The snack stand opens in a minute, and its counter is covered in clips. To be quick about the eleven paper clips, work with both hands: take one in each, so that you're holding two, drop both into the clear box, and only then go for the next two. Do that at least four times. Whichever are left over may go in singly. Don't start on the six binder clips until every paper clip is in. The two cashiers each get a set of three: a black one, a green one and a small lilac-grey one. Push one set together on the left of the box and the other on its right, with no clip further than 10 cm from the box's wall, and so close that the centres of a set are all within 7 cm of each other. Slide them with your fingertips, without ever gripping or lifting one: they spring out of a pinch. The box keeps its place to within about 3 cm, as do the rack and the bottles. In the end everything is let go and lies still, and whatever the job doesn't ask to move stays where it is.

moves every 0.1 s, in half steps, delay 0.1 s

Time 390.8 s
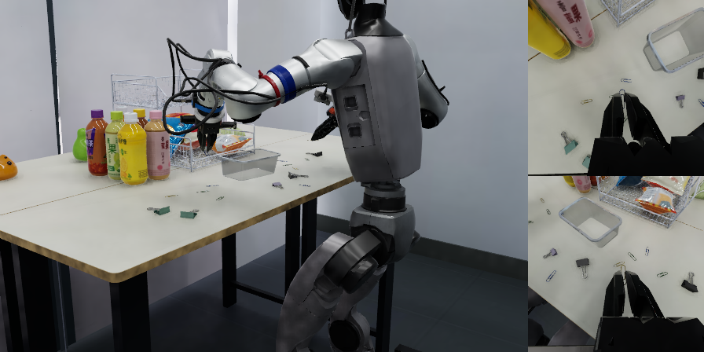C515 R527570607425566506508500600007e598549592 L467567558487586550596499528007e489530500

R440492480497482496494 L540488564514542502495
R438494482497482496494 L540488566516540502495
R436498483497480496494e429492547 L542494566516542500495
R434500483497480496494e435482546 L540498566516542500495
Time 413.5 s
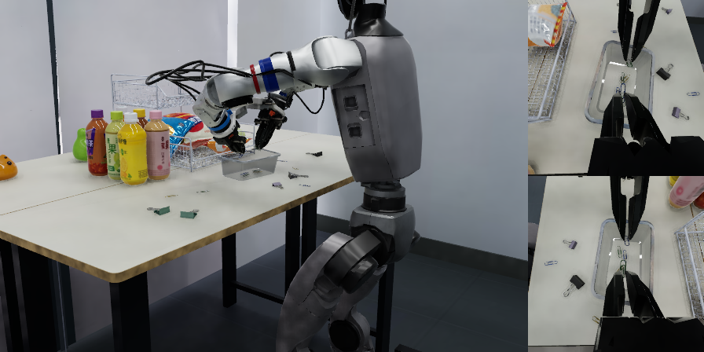C515 R495575596463579451422503562007e555527618 L486576588540570559583498445007e484528522

R496514497497506504514 L507510507506496497514
R498516498497506504510 L509512505506496497511
R496514497497504506500 L507510505504496497500
R496506497 L507506505
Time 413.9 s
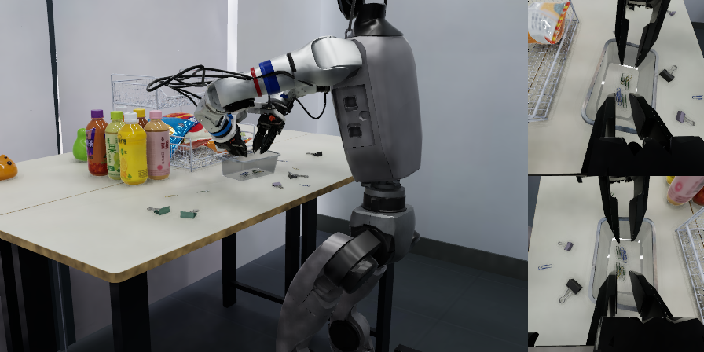C515 R494578596460577451424502565019e556529617 L486578589539568562585499447019e485530521

L507502505
L506502503
L506504503
L506502503
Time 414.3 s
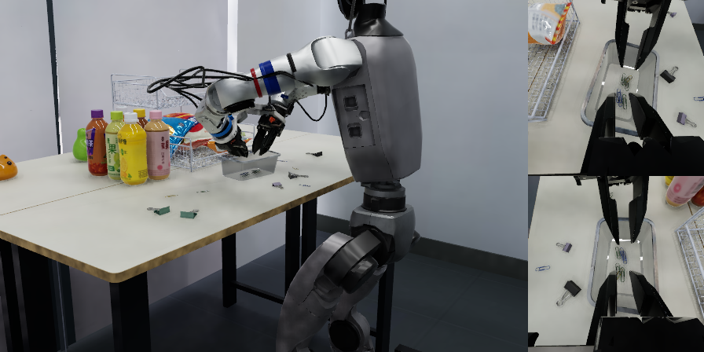C515 R494578596459576451425502566019e556530617 L486578589539568562585499448019e485530521

hold
hold
hold
R505488509500510498512 L495488491496504501512
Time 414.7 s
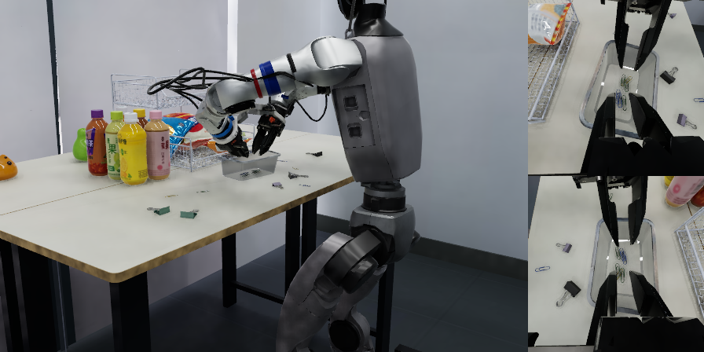C515 R494578596458576450425502566019e557530617 L487578590539567563585499448019e485530521

R508476515500520498512 L490474483493508505512
R515464524501532496507 L482464469487512508507
R518460531501538496500 L477464461485514510500
R523466537501540494500 L472476450482514512500
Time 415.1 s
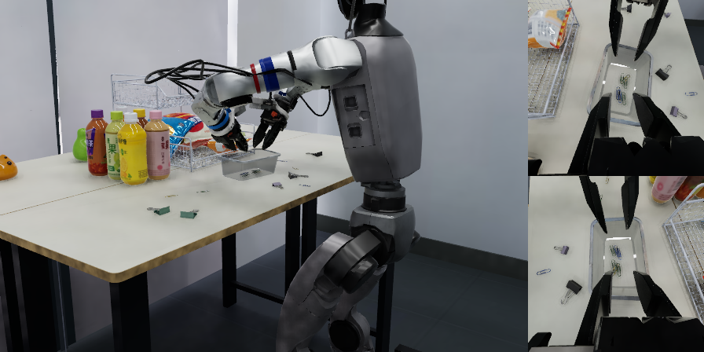C515 R495574600453577458435501576031e560528619 L485573587540570559583499444031e484526520

R525474540501540494500 L471486446482514512500
R526486544501540494500 L467498443482516512500
R526496548501540494500 L465506443482516514500
R526506550501542494500 L461516442484514516500
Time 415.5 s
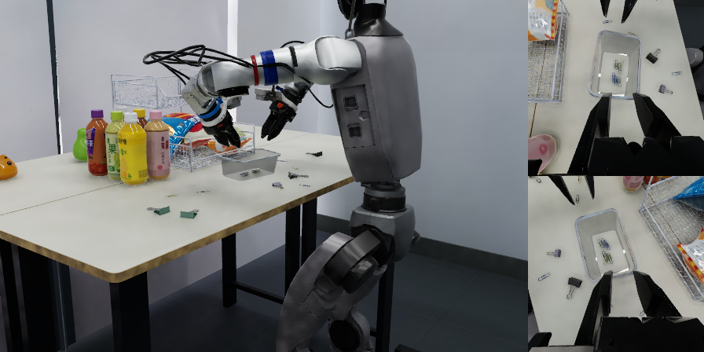C515 R499571608447580472455502589031e566526621 L480570578541577548577498437031e483522517

R526512550501542496500 L463522443484514516500
R526518548501542496500 L465526445484514514500
R524522548501540496500 L463532445484514514500
R522526547501540494500 L463536443484514516500
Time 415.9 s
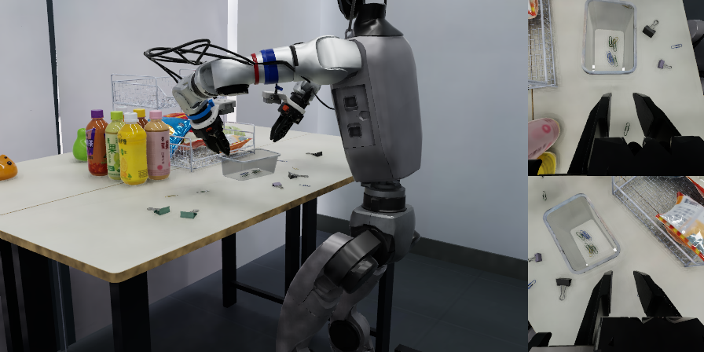C515 R504574616444581486479502598031e571528620 L475573570538584538571500430031e483521516

R522530549501542494500 L467538445484514516500
R516520532501528496500 L479528461487510510500
R513518524501524496500 L480526465489508509500
R513518524501524496500 L482524467489508509500
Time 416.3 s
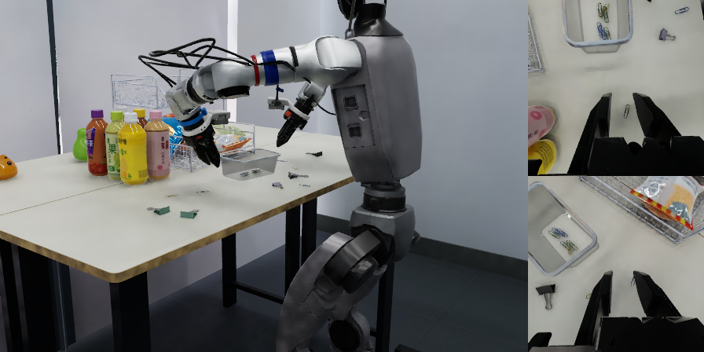C515 R507578623444583499500502600031e573531619 L470578563534589530566500425031e483523516

R515524524499524496500 L482524465489508509500
R512518520498518498500 L486520472491506507500
R508514515498514498500 L487518474491504505500
R506512513498514498500 L489516476491504505500
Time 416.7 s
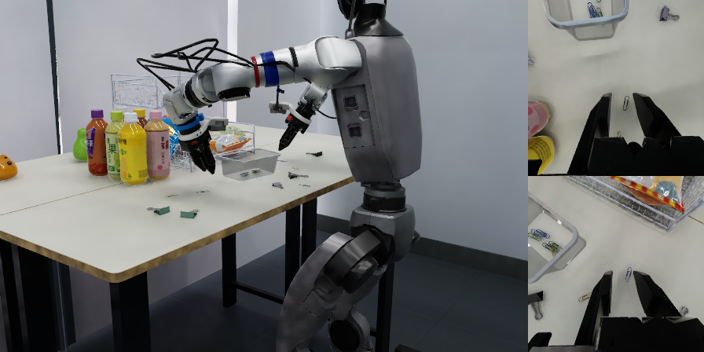C515 R509582627446584506513502599031e574533618 L468581559532591526563501422031e484524516

R507512511498512498500 L489516474491502505500
R509514509498512498500 L491516477491502505500
R509514509498512498500e501516492 L489514476493504505500
R507512509498512498500 L489512476493502505500
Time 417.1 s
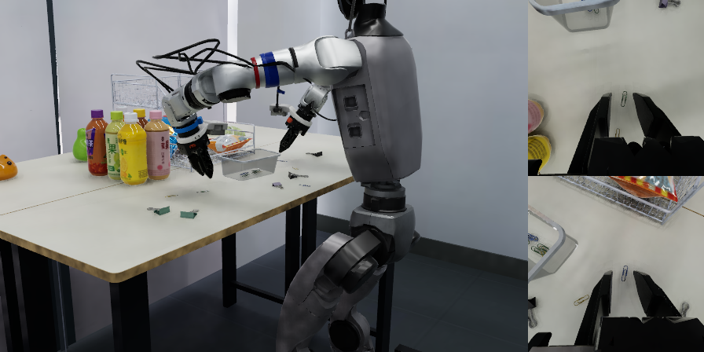C515 R510584629447585509520502598031e574534618 L467583557530593523561500421031e484524516

R507506509500506498500 L492510483494502503500
R507502509 L496508487
R506504503 L496506487
R504502503 L496506487
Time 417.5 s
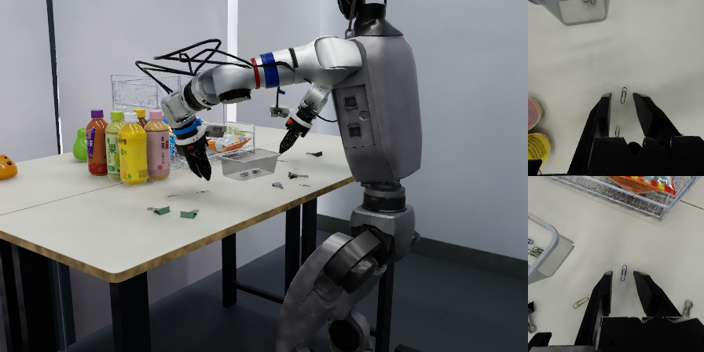C515 R510585630448585510524503597031e573536617 L466584556529593522560500420031e484525516

R504502503 L498506488
R504502503 L497504490
R504502503 L497504492
L497502494
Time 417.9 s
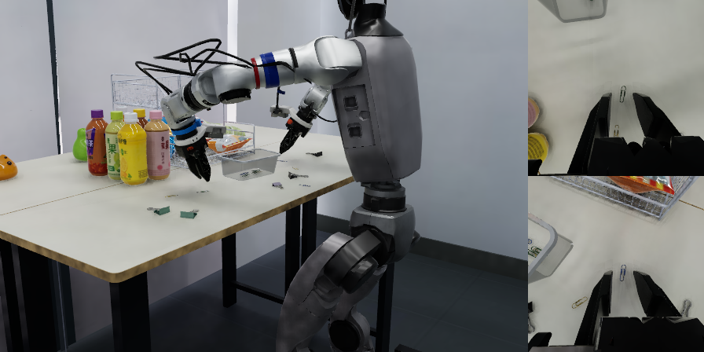C515 R510585630448585510524503597031e573536617 L466584555529593521560499420031e484525516

L499500496
hold
hold
hold
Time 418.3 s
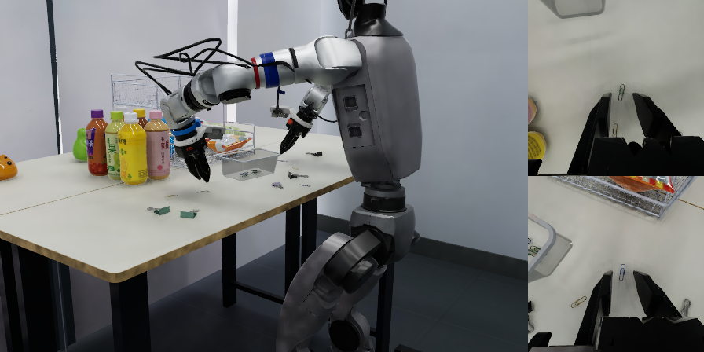C515 R510585630448585510524502597031e574536617 L465585554529594520560499420031e484525516

hold
R500518500 L497516496
R500534502 L497534494
R500536502 L497536496
R498528500 L496526497
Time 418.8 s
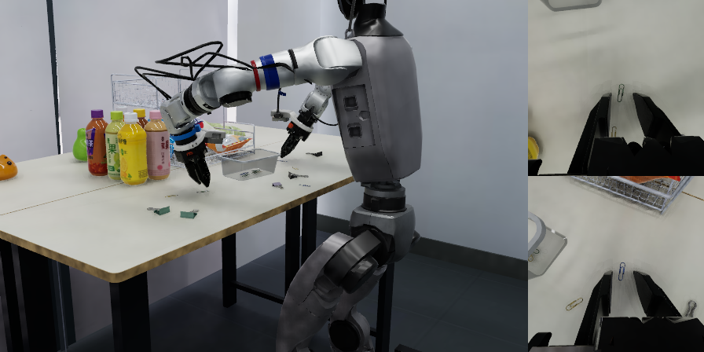C515 R511588631449585511524502597031e574537616 L465588553529594520560498420031e484527517

R498518498 L498516500
R496512497 L500512500
R499514494500500500491 L502512500500500500491
R503516494498500498491 L502512500500500500491
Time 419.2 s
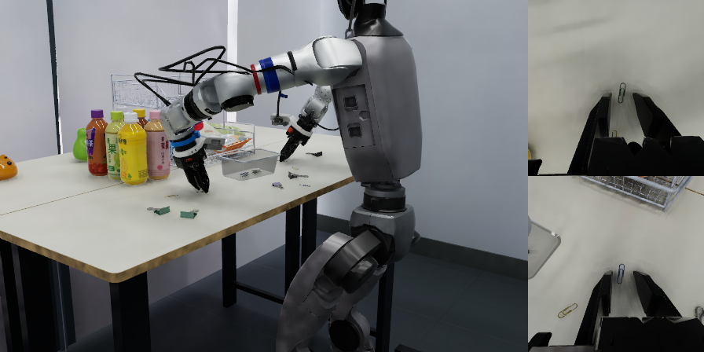C515 R510590631447584511524502597029e573538616 L465590553528594520560499420029e484529519

R505516493499500496473 L504512499500500498473
R509516493499500494477 L504510499498500498477
R513516496499500494491 L506510499498500498490
R513516496499500492494 L508510497498500498495
